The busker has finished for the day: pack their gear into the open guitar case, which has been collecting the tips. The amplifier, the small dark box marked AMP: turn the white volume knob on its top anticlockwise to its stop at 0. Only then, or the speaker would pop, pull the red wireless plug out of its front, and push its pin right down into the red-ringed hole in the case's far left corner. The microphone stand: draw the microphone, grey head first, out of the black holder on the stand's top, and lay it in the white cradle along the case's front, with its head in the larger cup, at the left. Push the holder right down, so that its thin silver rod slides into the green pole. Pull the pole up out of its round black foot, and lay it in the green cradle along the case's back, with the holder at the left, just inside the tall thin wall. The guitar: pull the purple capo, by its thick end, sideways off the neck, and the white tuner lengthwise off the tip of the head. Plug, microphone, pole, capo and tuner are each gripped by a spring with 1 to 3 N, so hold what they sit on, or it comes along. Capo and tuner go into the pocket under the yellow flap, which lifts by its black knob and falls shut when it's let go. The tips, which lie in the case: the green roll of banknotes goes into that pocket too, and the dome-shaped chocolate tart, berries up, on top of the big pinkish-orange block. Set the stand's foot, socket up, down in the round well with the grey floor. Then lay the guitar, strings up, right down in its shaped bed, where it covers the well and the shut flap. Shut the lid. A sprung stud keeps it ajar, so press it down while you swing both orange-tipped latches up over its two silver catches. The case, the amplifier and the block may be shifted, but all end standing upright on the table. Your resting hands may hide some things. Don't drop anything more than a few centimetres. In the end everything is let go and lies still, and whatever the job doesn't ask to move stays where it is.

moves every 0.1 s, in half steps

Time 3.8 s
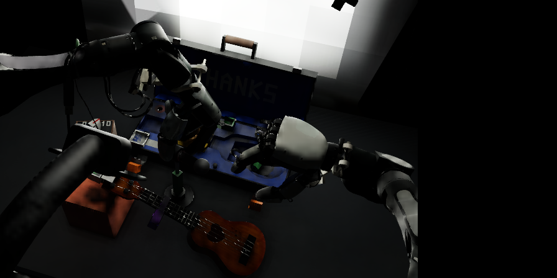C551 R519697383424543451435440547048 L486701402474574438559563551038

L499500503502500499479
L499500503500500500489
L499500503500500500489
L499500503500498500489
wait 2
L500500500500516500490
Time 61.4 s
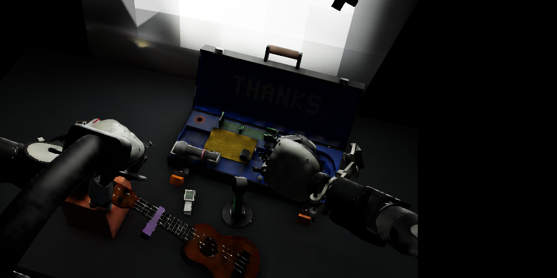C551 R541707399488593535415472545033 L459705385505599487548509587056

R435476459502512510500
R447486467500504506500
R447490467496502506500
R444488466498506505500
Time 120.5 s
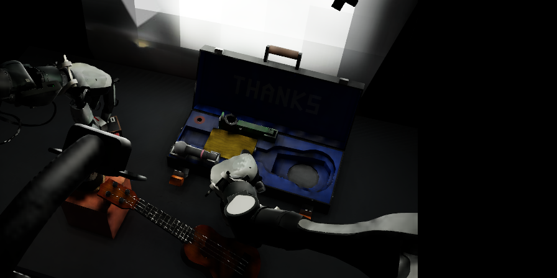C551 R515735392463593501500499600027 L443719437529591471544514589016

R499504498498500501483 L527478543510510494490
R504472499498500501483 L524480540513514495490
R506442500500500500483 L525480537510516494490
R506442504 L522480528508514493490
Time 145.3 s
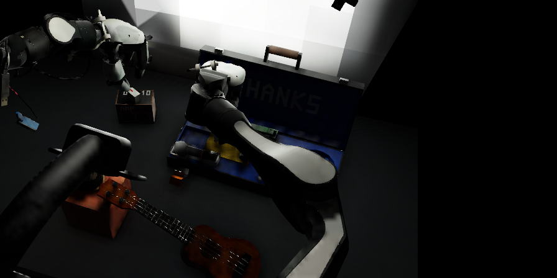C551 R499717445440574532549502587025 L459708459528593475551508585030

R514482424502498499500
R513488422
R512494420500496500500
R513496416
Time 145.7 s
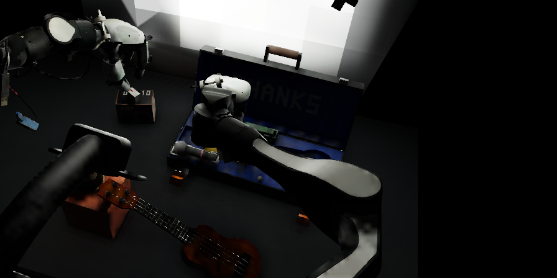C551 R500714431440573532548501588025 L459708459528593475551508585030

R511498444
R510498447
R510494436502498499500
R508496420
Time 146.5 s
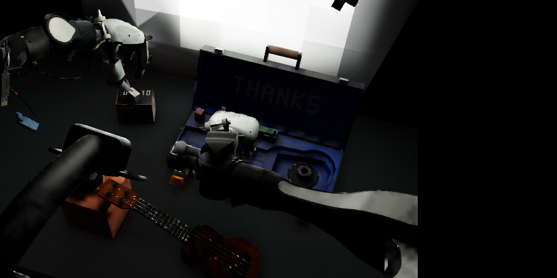C551 R503712403439573531546501589062 L459708459528593475551508585030

R504504417500498500537
R502506418500498500527
R502506416499498498516
R502506418499498498510
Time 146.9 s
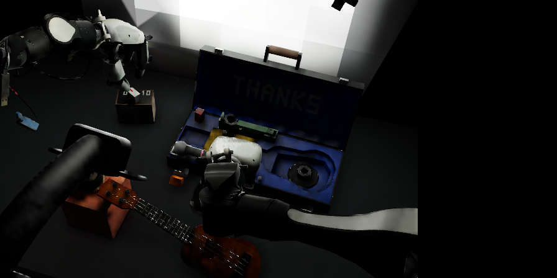C551 R503713388439573531546500589088 L459708459528593475551508585030

R501508418500498500507
R501510420500498500505
R501510425
R501508437
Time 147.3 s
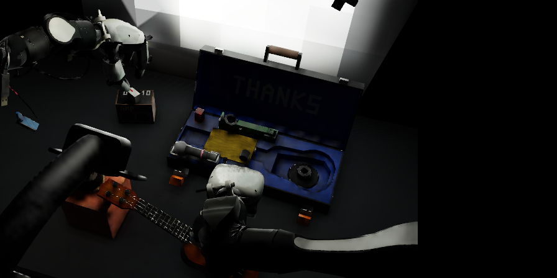C551 R503715375439573531545500589090 L459708459528593475551508585030

R500506449
R500502466
R501508474
R501512480
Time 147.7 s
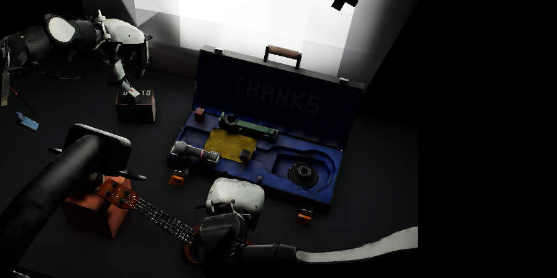C551 R503716369439573531545500589090 L459708459528593475551508585030

R501516480
R500514483
R499510485
R499510485
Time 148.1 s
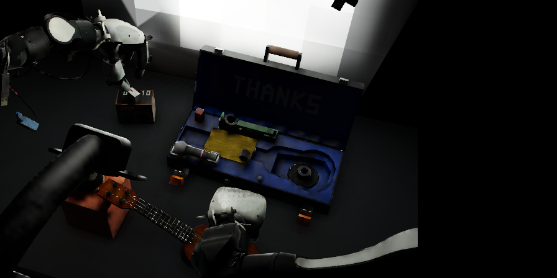C551 R504718366439573531545500589090 L459708459528593475551508585030

R497510486
R498510488
R496506491
R498502494
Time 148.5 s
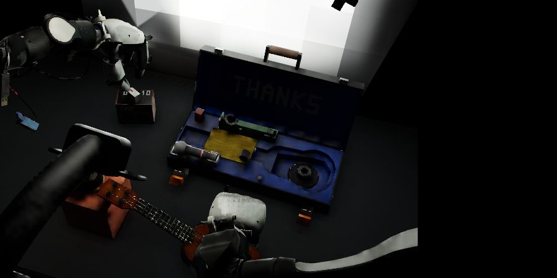C551 R504720364440574531545500589090 L459708459528593475551508585030

hold
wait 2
R497516499
R496528501
R496532500
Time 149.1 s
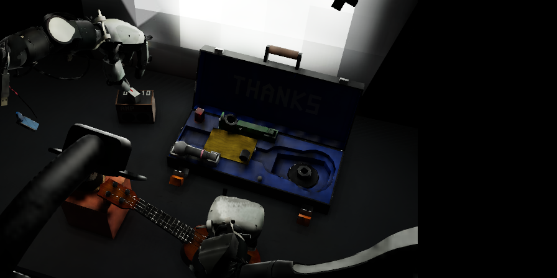C551 R503722364439573530545500590090 L459708459528593475551508585030

R498522501
R501518502
R501516502
R500518500
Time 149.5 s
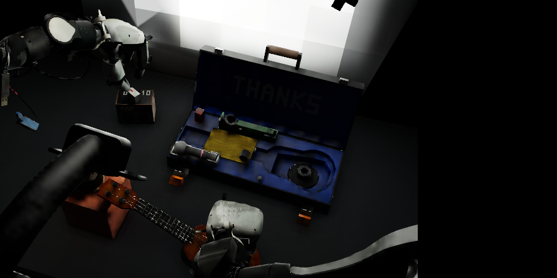C551 R503726364439573530545500590090 L459708459528593475551508585030

R498518501
R500518500
R500516500
R500508500
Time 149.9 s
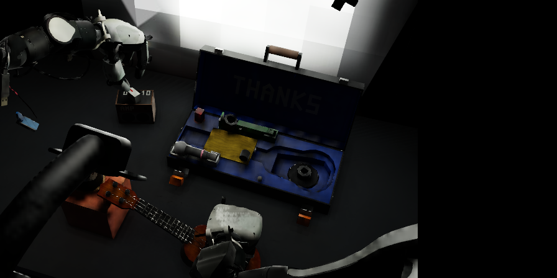C551 R503729364439573530545500590090 L459708459528593475551508585030

R501504502
R501502502502500499462
R501500502502500499462
R500502500500500500472
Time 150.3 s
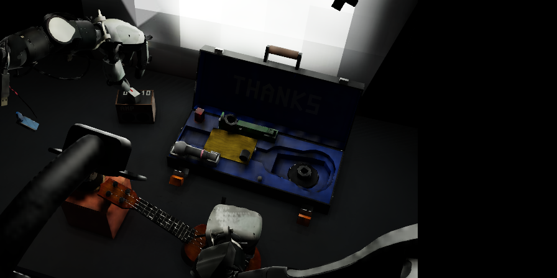C551 R503729364439573531544500590080 L459708459528593475551508585030

R500500500500500500476
R500500500500500500476
R500500500500500500476
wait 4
R509472501499500498490
R515444501500498496490
R532438522503498492490
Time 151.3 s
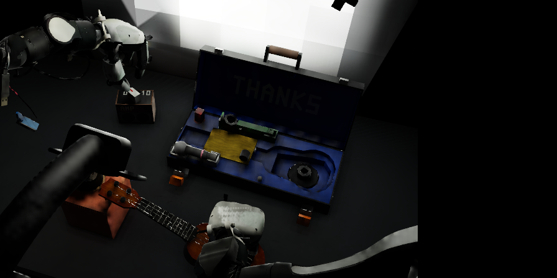C551 R505724364441575528543500590080 L459708459528593475551508585030

R541444544505498492490
R547454555505498492490
R552464562507500491490
R554474563507500491490
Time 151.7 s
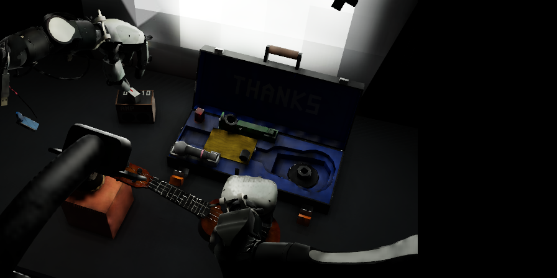C551 R512717373444578528541496591080 L459708459528593475551508585030

R555478565505500492490
R542484548504502494490
R540484549504502494490
R545486556503500492490
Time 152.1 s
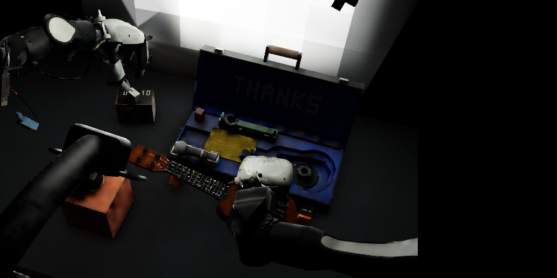C551 R519715380448580529541494591080 L459708459528593475551508585030

R547484566506498493490
R538486548504500494490
R539490545502500495490
R541492555502500495490
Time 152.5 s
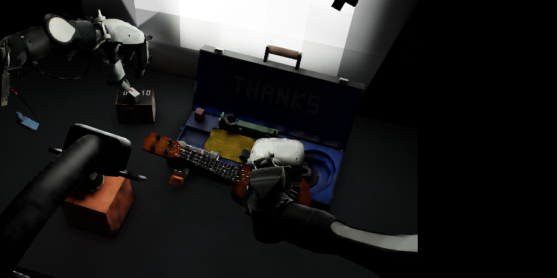C551 R526714390451582529539491592080 L459708459528593475551508585030

R547490567504500494490
R535490546505500496490
R531494548503500497490
R533498558503498497490
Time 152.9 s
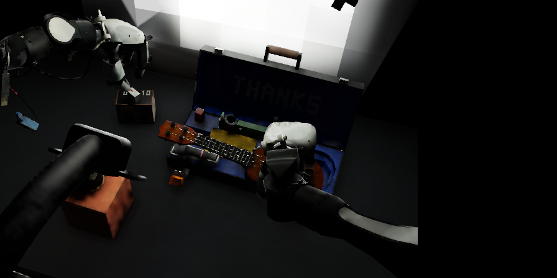C551 R534713400453583529538489592080 L459708459528593475551508585030

R536496572505498496490
R543500567504498494490
R540502560
R534502549501500497490
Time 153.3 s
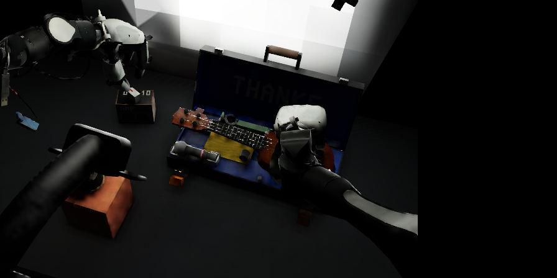C551 R541714411455584530536487592080 L459708459528593475551508585030

R525500542503500497490
R517500532
R511508522
R507512512
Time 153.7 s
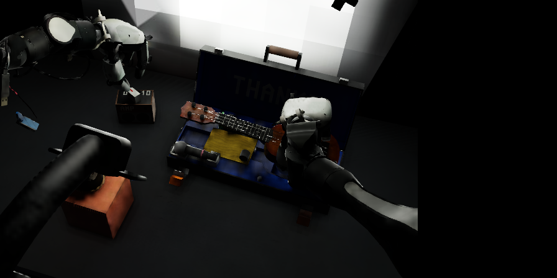C551 R545715416456584531536485592080 L459708459528593475551508585030

R505514507
R505512507
R505512507
R505512507501500497490
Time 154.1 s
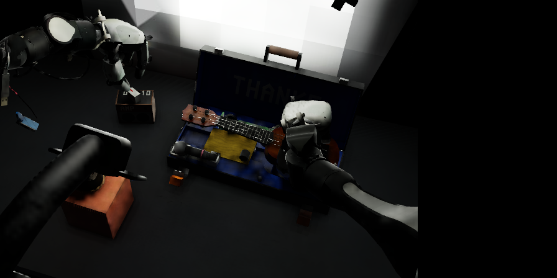C551 R545718417456584531536485592080 L459708459528593475551508585030

R505510507
R502504506
hold
hold
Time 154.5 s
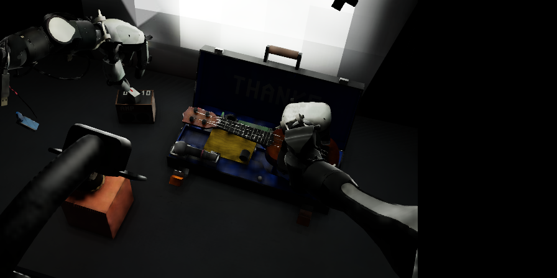C551 R546720418457585530536485592080 L459708459528593475551508585030

hold
hold
hold
R501510502
R501524502
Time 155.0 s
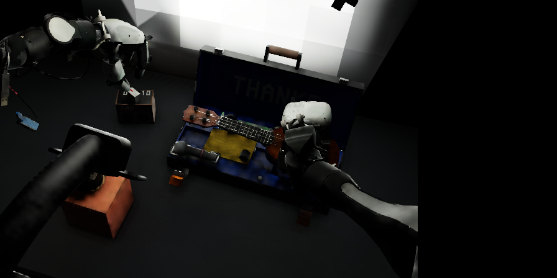C551 R546720418456584532536484592080 L459708459528593475551508585030

R502536499
R501538497
R503524497
R503510497
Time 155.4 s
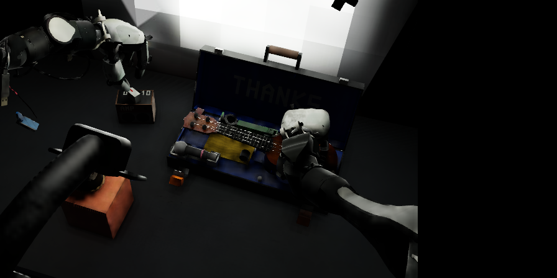C551 R546725418456584531535484592080 L459708459528593475551508585030

R508504493
R513502489
R506502483
R505502481
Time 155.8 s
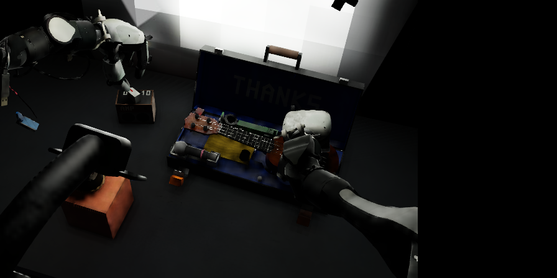C551 R546725417456584531535484592080 L459708459528593475551508585030

R501504491490500497490
R500508500481500496490
R499508503485500499490
R500510504487502501490
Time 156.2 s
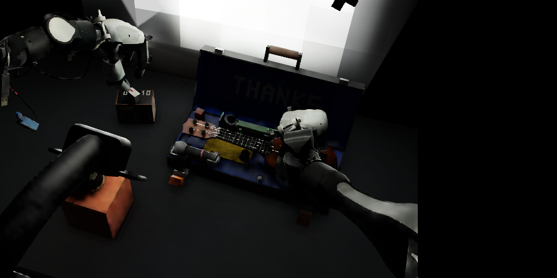C551 R545726417457588523534492594080 L459708459528593475551508585030

R500514504484500498490
R498514507483500496490
R500510504490500497490
R499508503
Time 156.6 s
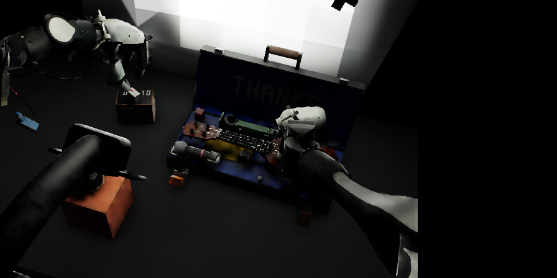C551 R546726418459590516535499594080 L459708459528593475551508585030

R500506500
R500506500
R500506500
R500506500
R500506500
R499506498
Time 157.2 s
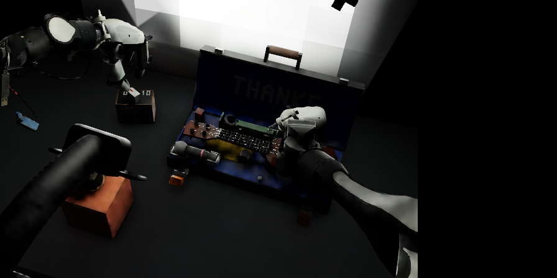C551 R546727418459590516535499594080 L459708459528593475551508585030

R501504502499500498514
R501500504500500500514
R503500507500500500512
R504502509498500501507
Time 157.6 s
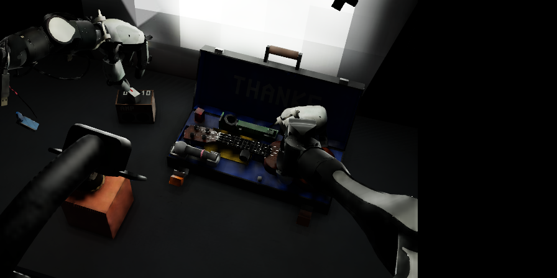C551 R546726418459590516535499594084 L459708459528593475551508585030

R501500508498500501505
R501498504
R503484497
R503470490
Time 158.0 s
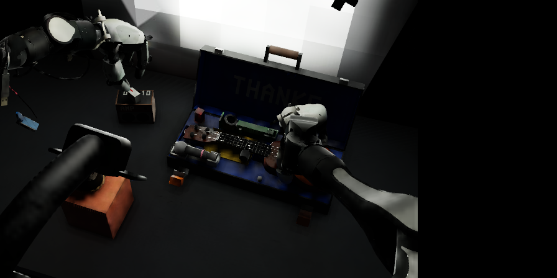C551 R546726419459590515535500594086 L459708459528593475551508585030

R502452493508496499500
R502448495511494502500
R505444502521488505500
R508440510528486506500
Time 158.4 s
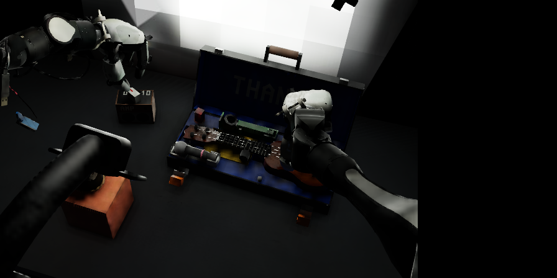C551 R547714420456587525530488595086 L459708459528593475551508585030

R517438515529482504460
R521434520529480504460
R526426535525478503462
R533422547520478501479
